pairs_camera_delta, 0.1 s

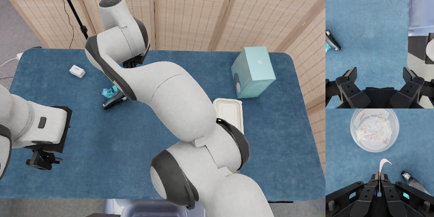R -125 -154 837, 7 45 89, -30 86 -41, 2. L -271 91 524, 2 37 93, -6 93 -37, 85. Camera 831, 1 -36 -93

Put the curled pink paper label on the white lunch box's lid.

R: position x=+2 y=+8 z=-15 rotation rx=-2.4 ry=-0.1 rz=+0.0 grip=-1
